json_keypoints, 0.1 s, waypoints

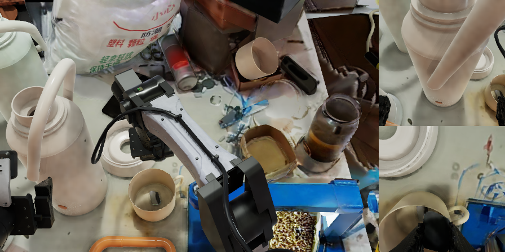R 351 24 136, 16 -3 -99, 15 -99 6, 23. L 190 236 307, 85 2 -53, 2 -100 -1, 94. Camera -95 -45 886, 57 0 -82, 0 -100 0
{"right": {"points": [331.8, 28.2, 254.1, 347.8, 45.7, 134.4, 354.4, 2.9, 136.9]}, "left": {"points": [87.8, 233.4, 370.1, 190.7, 179.1, 306.0, 188.6, 293.1, 307.6]}}

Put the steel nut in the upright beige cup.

{"right": {"points": [298.0, 41.0, 244.8, 300.9, 60.5, 124.9, 310.3, 23.7, 125.2]}, "left": {"points": [87.7, 233.3, 370.2, 190.6, 179.0, 306.1, 188.6, 293.0, 307.7]}}
